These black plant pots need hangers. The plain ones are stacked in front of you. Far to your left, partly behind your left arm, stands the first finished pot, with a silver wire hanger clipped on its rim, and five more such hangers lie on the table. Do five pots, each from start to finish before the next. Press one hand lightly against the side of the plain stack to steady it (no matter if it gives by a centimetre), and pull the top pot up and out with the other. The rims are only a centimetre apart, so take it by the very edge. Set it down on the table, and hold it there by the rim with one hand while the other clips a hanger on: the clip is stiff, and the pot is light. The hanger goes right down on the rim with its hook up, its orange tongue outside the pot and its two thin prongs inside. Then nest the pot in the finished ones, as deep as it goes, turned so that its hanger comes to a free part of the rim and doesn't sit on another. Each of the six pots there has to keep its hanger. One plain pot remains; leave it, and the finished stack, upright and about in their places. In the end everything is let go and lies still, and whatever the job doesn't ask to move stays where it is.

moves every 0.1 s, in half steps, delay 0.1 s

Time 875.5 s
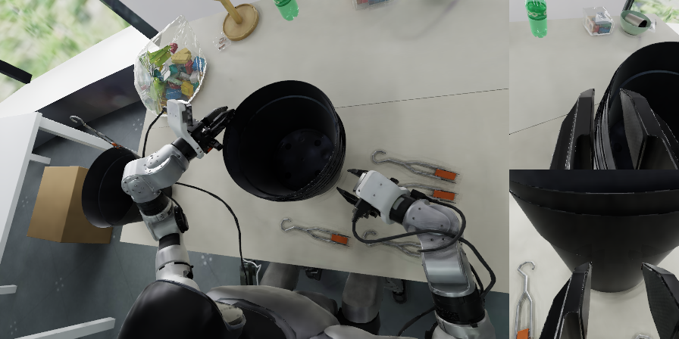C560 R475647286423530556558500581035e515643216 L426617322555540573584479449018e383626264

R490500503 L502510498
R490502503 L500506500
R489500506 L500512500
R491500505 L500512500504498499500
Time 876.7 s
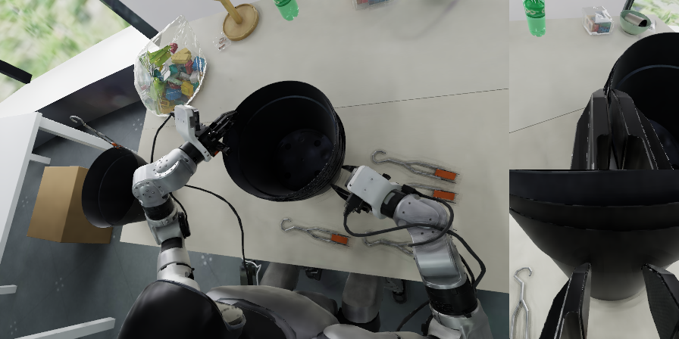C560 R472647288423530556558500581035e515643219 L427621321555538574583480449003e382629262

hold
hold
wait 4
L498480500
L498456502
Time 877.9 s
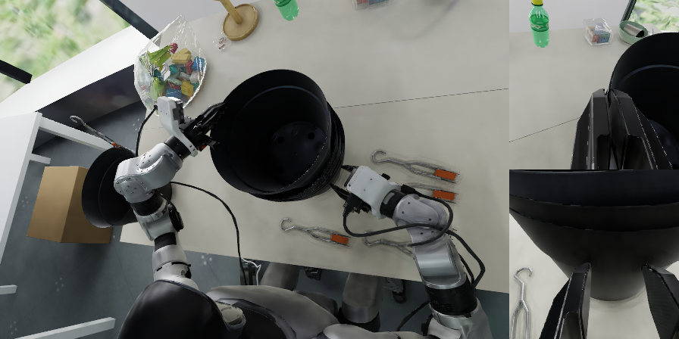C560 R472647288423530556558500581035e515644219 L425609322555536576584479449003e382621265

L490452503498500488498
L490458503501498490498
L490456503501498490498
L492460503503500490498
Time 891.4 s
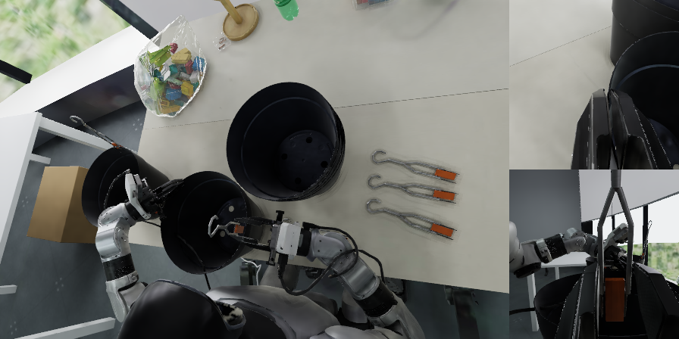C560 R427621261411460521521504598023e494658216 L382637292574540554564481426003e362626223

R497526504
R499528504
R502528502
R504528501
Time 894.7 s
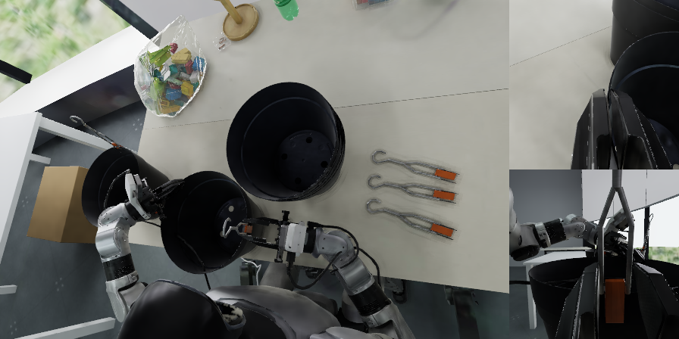C560 R426631262411459519520502598024e491659213 L382637292574540554564481426003e362626223

R502496500498500500510
R504492499
R504492499
R504492499
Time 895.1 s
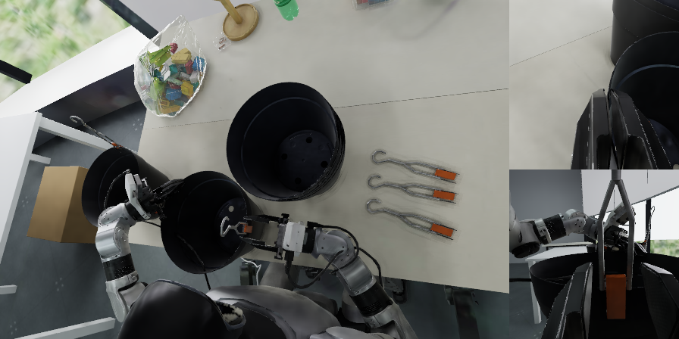C560 R426632262409462520520504598034e492659213 L382637292574540554564481426003e362626223

R516498498
R526506495
R533510494500500500500
R538512495500500498500
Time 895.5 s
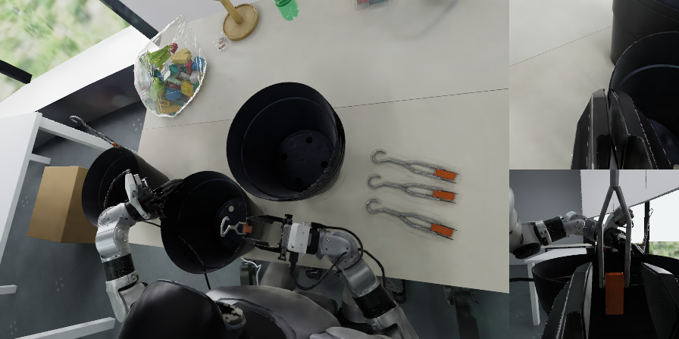C560 R429632262410461520520503598034e493658212 L382637292574540554564481426003e362626223

R540514497499502494500 L498480500500498500498
R540512499499502494500 L496462499500496500498
R536510499499502494500 L481438494503484496498
R532506500499502494500 L471416492511476492498
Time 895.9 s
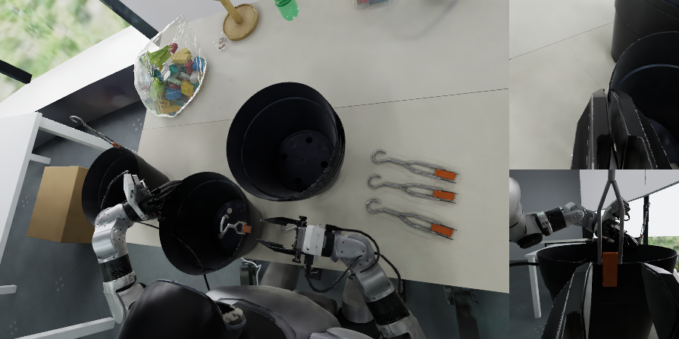C560 R435635261409465521521504598034e497656209 L381636291572543554566479428003e362625223

R528506500499502494500 L469416492513474492498
R531508502499502492500 L460420489515468492498
R535510503499504490500 L452422486515462492498
R525508503499502492500 L464444489513472494498
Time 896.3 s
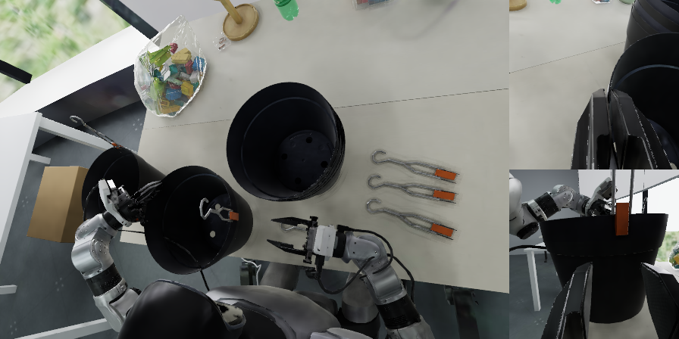C560 R440636261408469522522503597034e501654208 L374625289563538568577478441003e362623219

R525506505499502492500 L462446487513472494498
R527508505497502490500 L454446486513466494498
R533512508496504486500 L441434482513458492498
R533512508496504486500 L441430480513456494498
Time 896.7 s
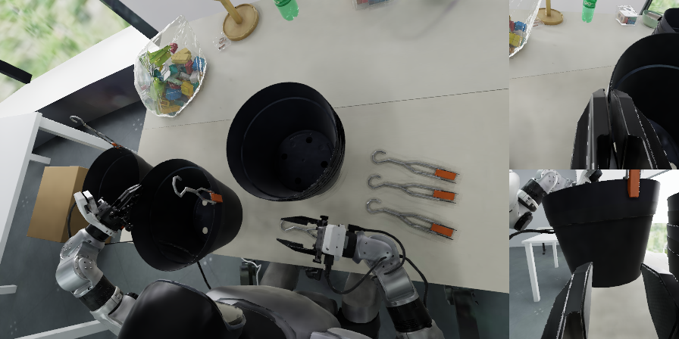C560 R444638262406474523523503597034e504652207 L366617286549532581587478457003e362623216

R523508507497504490500 L460450485509470495498
R525508507497504490500 L460448485508470497498
R527510508497504490500 L454444486507468495498
R525508507499502492500 L460450487508472497498
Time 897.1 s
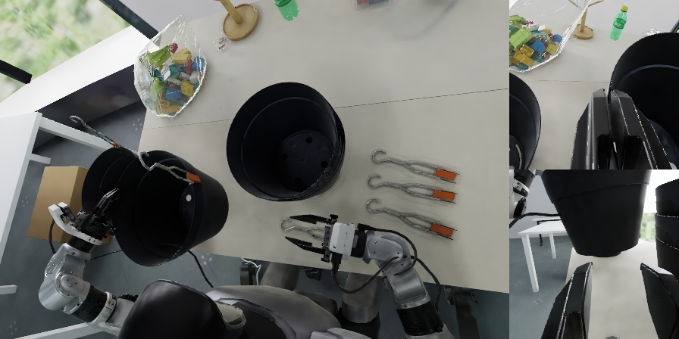C560 R448639262405481525525503597034e507650206 L358609283531529591594477475003e362622216

R526510511497502492500 L456450486507472495498e499474490
R532514512496504488500 L448448485508466497498e499468490
R528512512497504490500 L460450489510474497498
R530510514499504490500 L458444489514472496498
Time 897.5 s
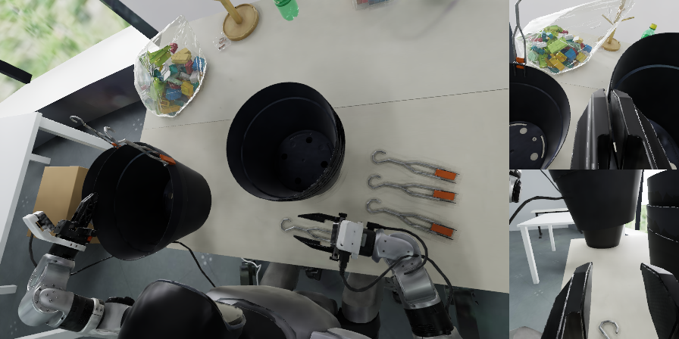C560 R452641263404486526525503597034e509648206 L349602280513527595597476494003e362617216

R532514516496504488500 L446448487508466497498
R530512514499504490500 L456456490508472497498
R530510516499506490500 L446464487506468497498e499476496
R535510518499506490500 L438464486506464497498e501476496
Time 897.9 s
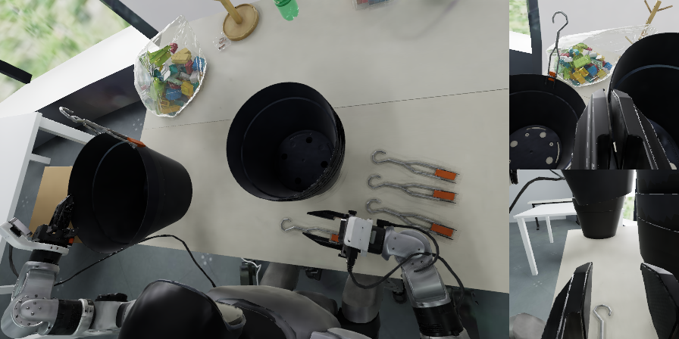C560 R456643265404491527526503596034e511646207 L341595277496524597596474511003e361613218

R528508516499504490500 L455464494508474499498
R531508518499504490500 L453460494514472498498
R535508522499504490500 L440466490510464499498
R542510527498506488500 L428468487508456499498e501484504
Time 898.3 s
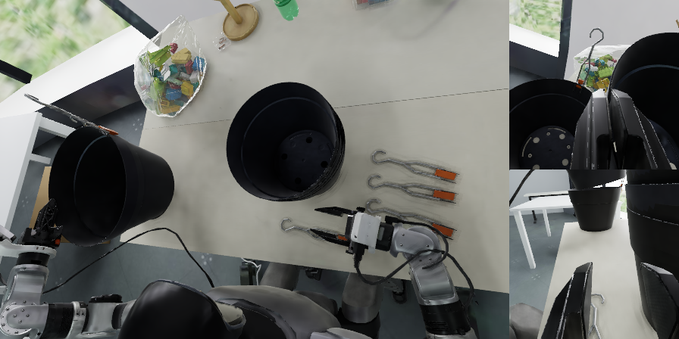C560 R460644267404496527527502596034e513645208 L332590275478522595592472528003e361610218

R544510528496506486500 L419478484506452499498e502486500
R544508528496508486500 L423482486508454499498
R544506530498508486500 L430482489510454499498
R543502533498508486500 L434500489506454499498
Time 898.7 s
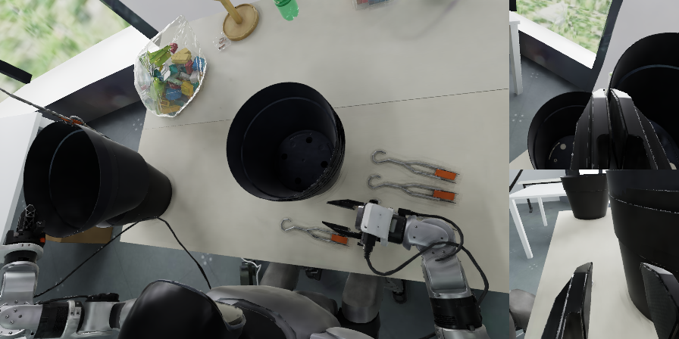C560 R466646270404504529529502596034e515643210 L319588271452521585580471552003e361609219

R543500535498508486500 L438510488504452499498
R541500535496508486500 L450528486500452500498
R541498535498508486500 L460536489498454500498e500536500
R541496535498510486500 L476554489494456499498e502548498
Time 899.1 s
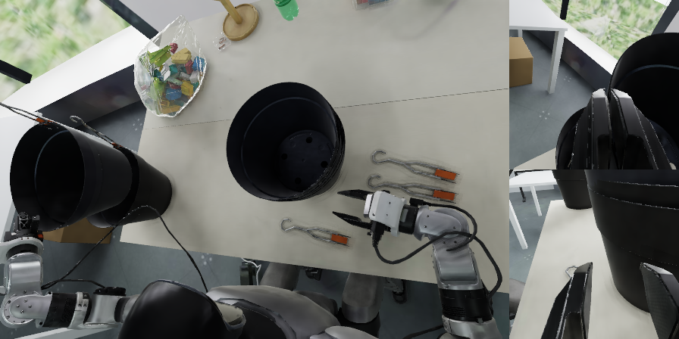C560 R471647275406511531531501595034e517641214 L308592267429521568560468573003e361613221

R541496537498510486500 L489560491494456497498
R539496537496510486500 L505566495495458495498
R538496539498510484500 L514570498493458495498
R528498527496508488500 L516546502496474497498
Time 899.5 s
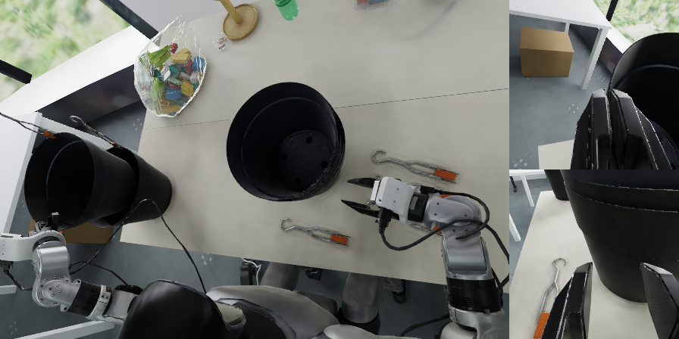C560 R476646280408518534534500594034e518638218 L306605264415528544536471589003e362623221

R526498529496508488500 L523544503496474497498
R527496533498508488500 L526550501495470493498
R524496529499508490500 L523544503497474492498
R520500528499508490500 L525544505497476494498
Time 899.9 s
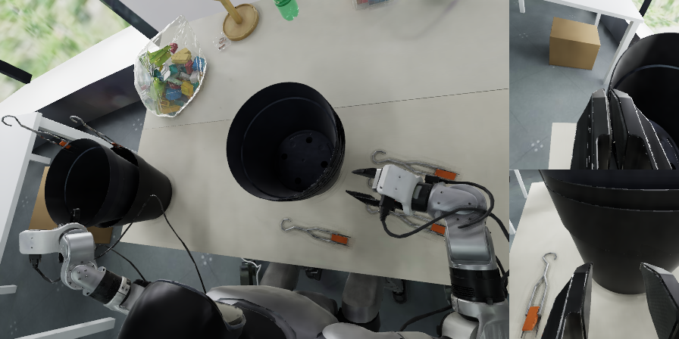C560 R478646285409523535536500593034e519637222 L309616263410534527518474595003e364631223

R518498528499506490500 L522548501497476494498
R516496530499506490500 L524556501497476494498
R515498524499508492500 L519534504498482498498e517528522
R511500519499506494500 L515526504500488500498e517526518
